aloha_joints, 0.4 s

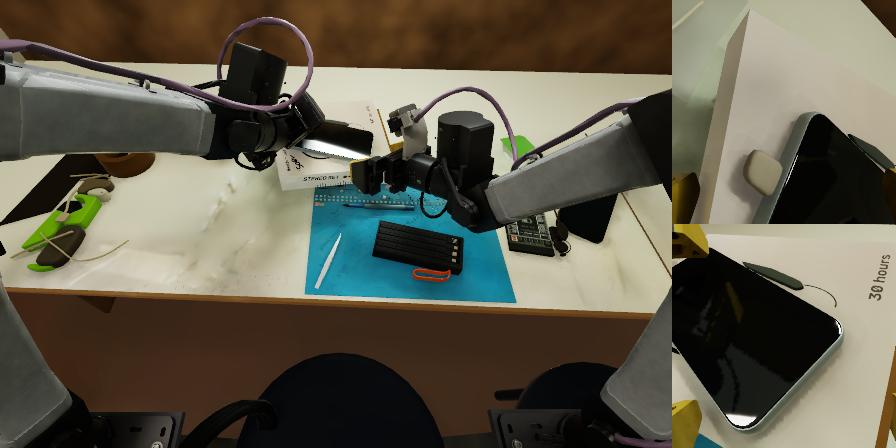R joints 23 113 49 42 -18 3, 439 -72 85, 69 63 -36, 61 -77 -17, 94. L joints -28 112 73 -1 -8 -54, 479 85 106, 74 -22 -64, 25 -79 56, 94. Camera -1 9 512, 56 -2 -83, -1 -100 1
[-0.480, 1.963, 1.278, -0.023, -0.148, -0.949, 1.00, 0.395, 1.966, 0.847, 0.730, -0.320, 0.057, 1.00]

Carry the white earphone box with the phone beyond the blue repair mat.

[-0.557, 2.134, 1.521, -0.067, -0.010, -0.901, 1.00, 0.309, 1.931, 0.834, 0.821, -0.367, 0.060, 1.00]
